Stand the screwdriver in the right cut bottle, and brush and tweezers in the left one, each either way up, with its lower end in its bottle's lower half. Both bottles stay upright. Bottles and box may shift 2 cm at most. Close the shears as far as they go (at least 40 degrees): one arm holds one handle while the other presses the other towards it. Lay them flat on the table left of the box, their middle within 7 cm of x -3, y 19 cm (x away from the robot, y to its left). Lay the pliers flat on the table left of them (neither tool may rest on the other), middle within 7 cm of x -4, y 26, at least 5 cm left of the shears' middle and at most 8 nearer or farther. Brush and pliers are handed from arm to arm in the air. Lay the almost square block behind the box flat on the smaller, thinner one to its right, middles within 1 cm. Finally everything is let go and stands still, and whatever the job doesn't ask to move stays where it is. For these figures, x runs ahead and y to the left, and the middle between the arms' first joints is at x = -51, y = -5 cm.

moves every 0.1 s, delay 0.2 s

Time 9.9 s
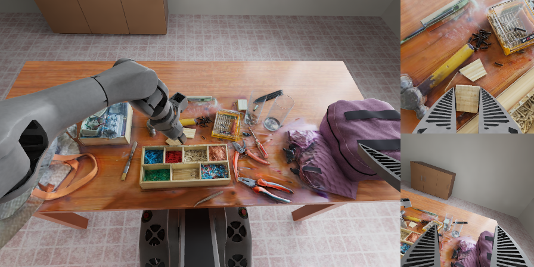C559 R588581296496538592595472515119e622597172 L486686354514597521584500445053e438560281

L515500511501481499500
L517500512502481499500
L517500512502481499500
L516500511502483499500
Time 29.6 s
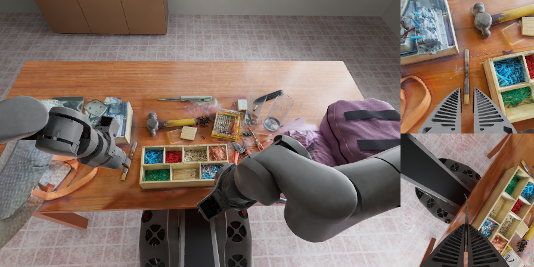C559 R520660292490598517443480580003e606569272 L441680322503598521599500485027e395547255

hold
R501500505501499500500e500498500
R503499520505498498500e500495501
R505497541510496496500e498490503
R509494558514493494500e498484504
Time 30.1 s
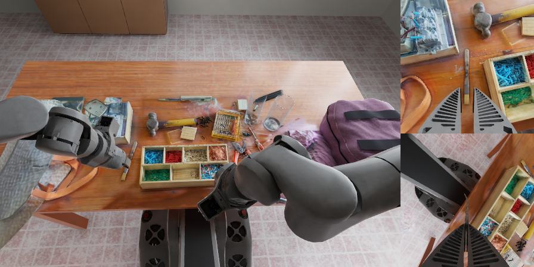C559 R520660295491598520442478579003e606567273 L441680322503598521599500485027e395547255

R515489574518491491500e499478504
R523482586521489488500e498474504
R530473591523487484500e498471503
R537463594524486481500e498468502
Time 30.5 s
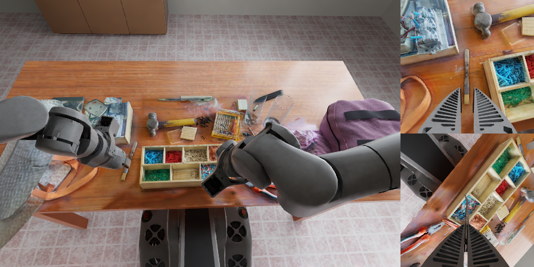C559 R526657323498591542430469565000e605560274 L441680322503598521599500485027e395547255

R544455592524486477500e498467501
R500500500500500500500
R500500500500500500500
R510498512504497495500
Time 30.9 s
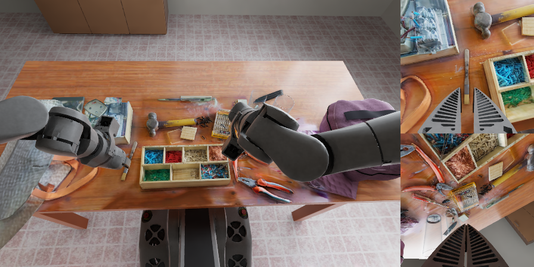C559 R536647349507578562418469548000e605552274 L441680322503598521599500485027e395547255

R508493514504498496500
R498497503
hold
hold
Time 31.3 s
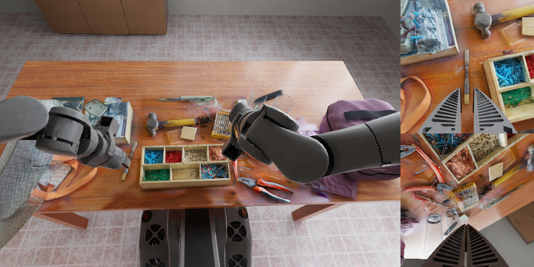C559 R538647351508576565416471545000e605552274 L441680322503598521599500485027e395547255

R498504496495501503522
R497509492489502506522
R498508493490502506513
R500510491490503506500
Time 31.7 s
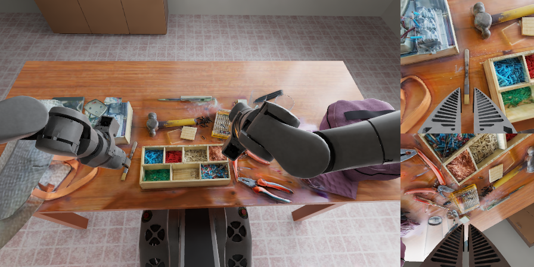C559 R537648350506580559417471548019e607552273 L441680322503598521599500485027e395547255

R498511489488503507500
R498509492490502506500e504499497
R498510491490502506500e503499498
R498509491489503507500
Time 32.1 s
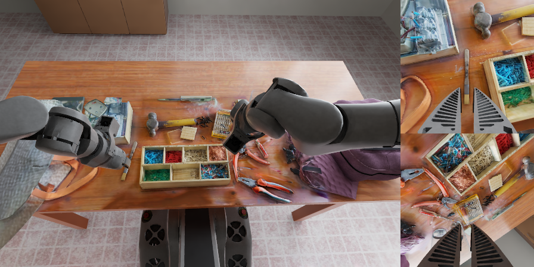C559 R537652346501589546421472555021e609553271 L441680322503598521599500485027e395547255

R497505494491503506500
R498509492490503506500
R497511489488503507500
R498510491490502505500
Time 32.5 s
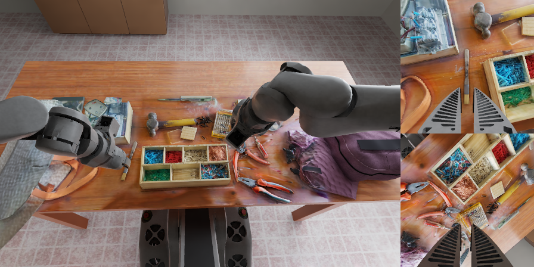C559 R536655343495594533426474562021e610554271 L441680322503598521599500485027e395547255

R498510490490502505500
R496511488488503507500
R497509490490502506500
R498509490490502506500
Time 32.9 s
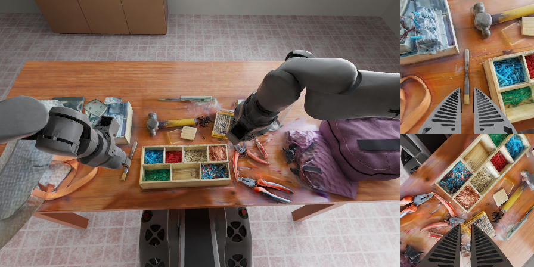C559 R535659339489598519430479568021e610557271 L441680322503598521599500485027e395547255

R497509489489503507500
R498509490490502506500
R497509490490502505500e494504504
R496508491490502505500e493503505
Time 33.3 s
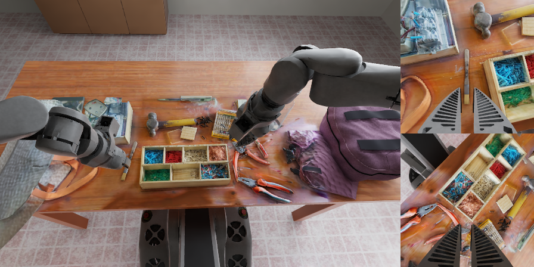C559 R535662336481598506434483573021e609559271 L441680322503598521599500485027e395547255

R498508492492501504500
R499507492493501504500
R498508491493501504500
R497506493493501504500
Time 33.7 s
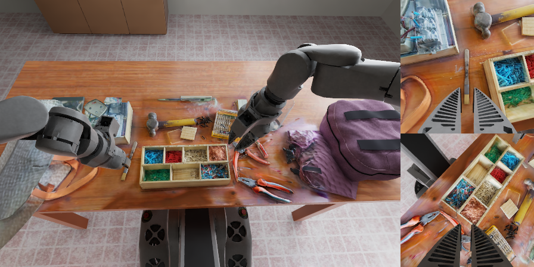C559 R535665333476597495437488577021e607562273 L441680322503598521599500485027e395547255

R497505493494501504500
R497505494495501503500e495501504
R497504494495501503500e494499505
R497502497496501503500
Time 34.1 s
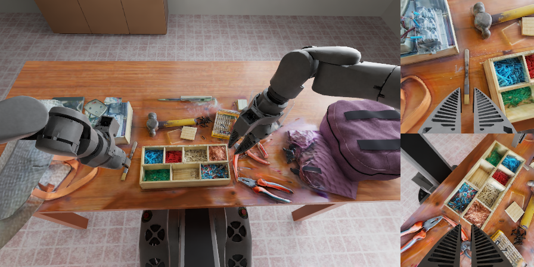C559 R534667330471595487439492579021e605564273 L441680322503598521599500485027e395547255

R497501499497500502500
R499504495496500501500
R497503494496501502500
R497503495496501503500e496500503
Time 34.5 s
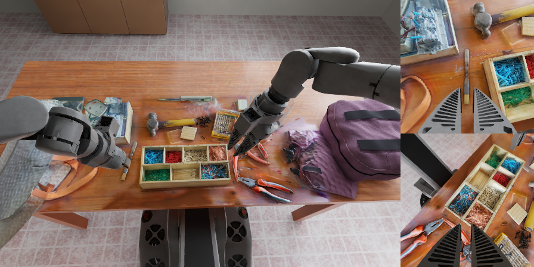C559 R534668330469594483440495580021e604565275 L441680322503598521599500485027e395547255

R497503495496500503500e495499504
R498501498497500502500
R497501498497500502500
R499504495496501502500
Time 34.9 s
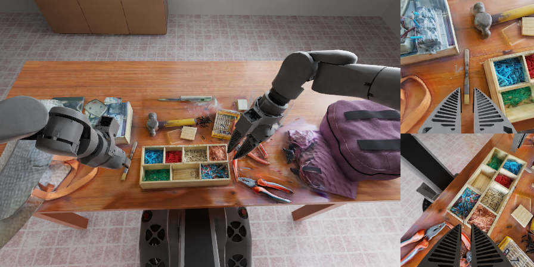C559 R533668328466592479441496581021e602566275 L441680322503598521599500485027e395547255

R497504494496501503500
R497503495496501503500
R497502496497500502500e495500503
R497501497e497496503
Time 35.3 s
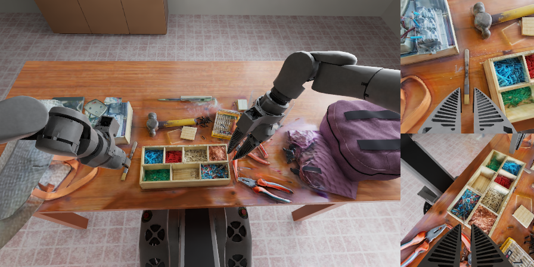C559 R534670327463590475443499582021e600568276 L441680322503598521599500485027e395547255

R498498501
R498498501
R499499500
hold
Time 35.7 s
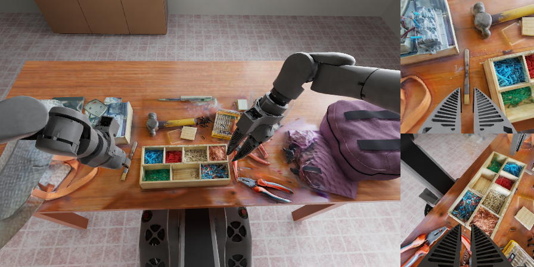C559 R533670326463589474442500582021e600567276 L441680322503598521599500485027e395547255

R501503499506500503490
R502506499511501506490
R507505497510502505495
R506503499510502505500
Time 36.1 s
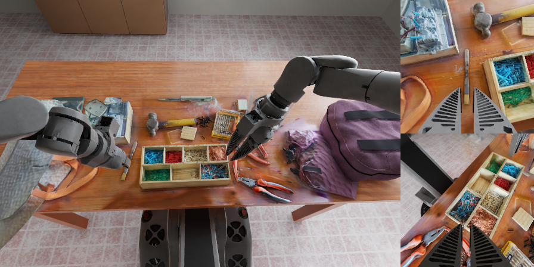C559 R532671326459589481442491581010e604566274 L441680322503598521599500485027e395547255

R506504500510502504500
R506505499508502504500
R506504499507501504500
R504505499504500502500
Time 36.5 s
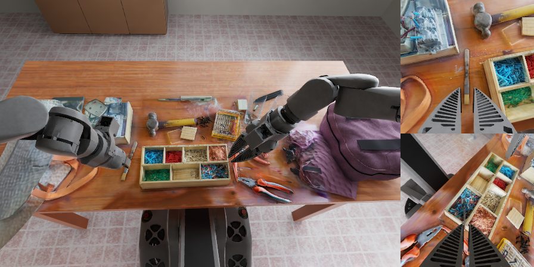C559 R534673326452587494445476580010e614564266 L441680322503598521599500485027e395547255

R501504498
R500505499
R500506498
R500507498
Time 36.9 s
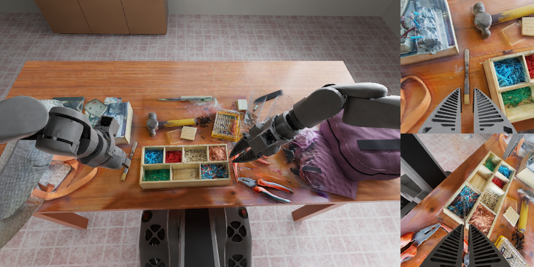C559 R534674327450587497446472579010e617564264 L441680322503598521599500485027e395547255

R500506498
R500506499
R499506499
R499505499
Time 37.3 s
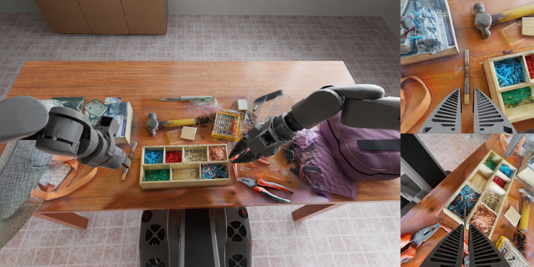C559 R534675327450587497446472579010e616565264 L441680322503598521599500485027e395547255

R499505499
R499505499
R499505499
R499504499
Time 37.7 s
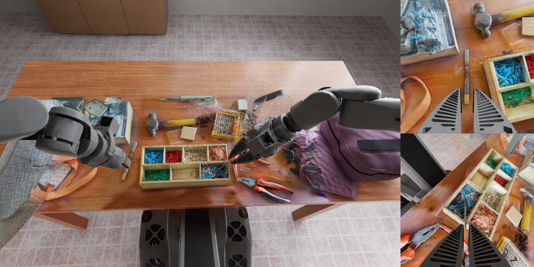C559 R534677327450587497446472579010e616566265 L441680322503598521599500485027e395547255

R499503500
R499503500
hold
hold
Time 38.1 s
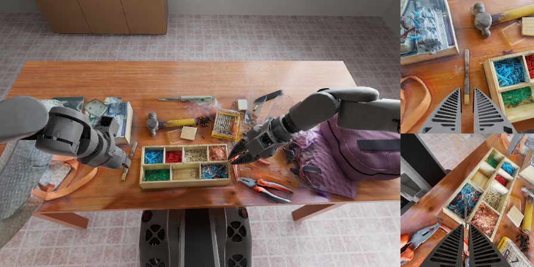C559 R534678327450587497446472579010e615566265 L441680322503598521599500485027e395547255

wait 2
R499502499
R499503500
R499503500500500500495
R500503499500500500495
R501503498500500499495
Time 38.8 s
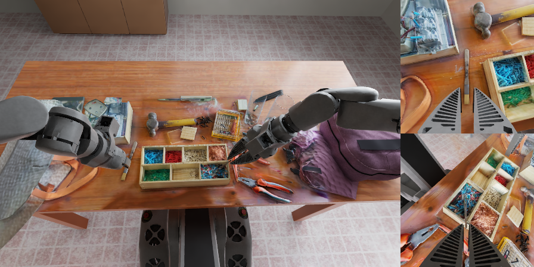C559 R533678327450587497446472579007e615566265 L441680322503598521599500485027e395547255

R501502498
R501502498
R501502498
R501502498
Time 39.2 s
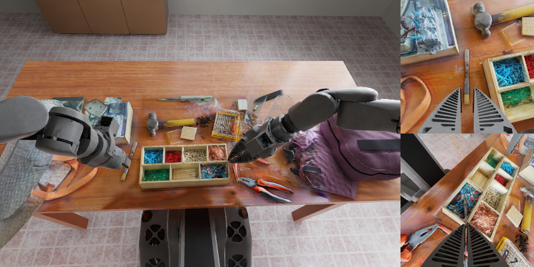C559 R533678327450587497446471579003e615566265 L441680322503598521599500485027e395547255

R501502498
R501502498
R501502498
R501502499
R501502499
R501502499
R501502498
R501502499
R502502499
R502502499
R501502499
R501502498
R503499500
R505495501
R508492503
R510491506
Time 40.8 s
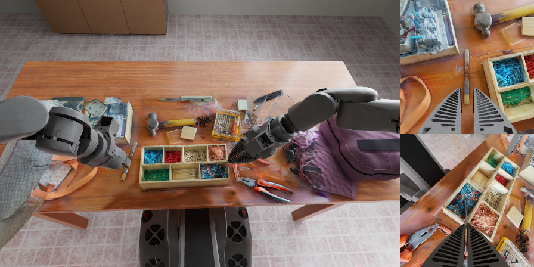C559 R534678327451587497446472579003e615566265 L441680322503598521599500485027e395547255

R509492507
R504494505
R500496503
R499497502
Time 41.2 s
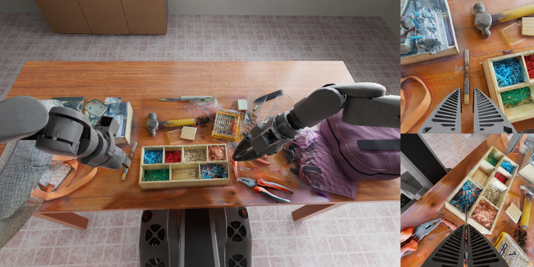C559 R537676329451587497446473579002e616566265 L441680322503598521599500485027e395547255

R499497502
R499498501
hold
hold
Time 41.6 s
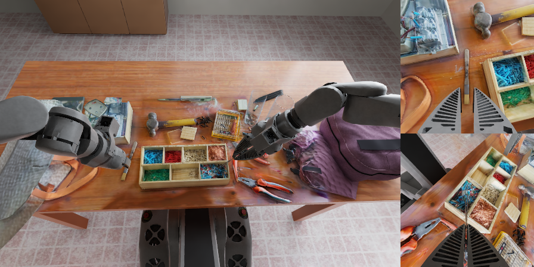C559 R537675329451587497446472579002e616565264 L441680322503598521599500485027e395547255

hold
R500494499
R500488499
R501485499
R502485500
R502486499501500499498
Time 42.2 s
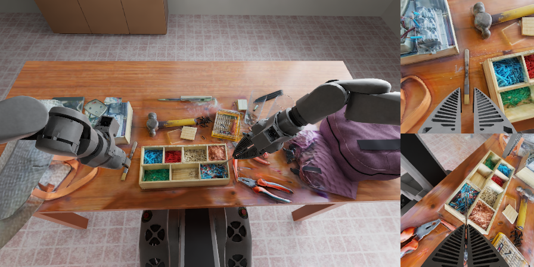C559 R536671328450587497445472579002e617563264 L441680322503598521599500485027e395547255

R502487499
R503488498
R504490498500501498498
R504491495502500497498
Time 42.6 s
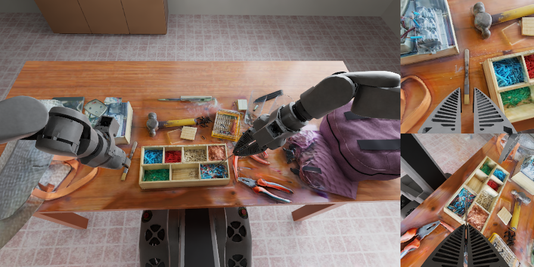C559 R536664328450587497445471578002e619560262 L441680322503598521599500485027e395547255

R504491492503499496498
R503490492504499495498
R503490492504499495498
R503490492504499496498
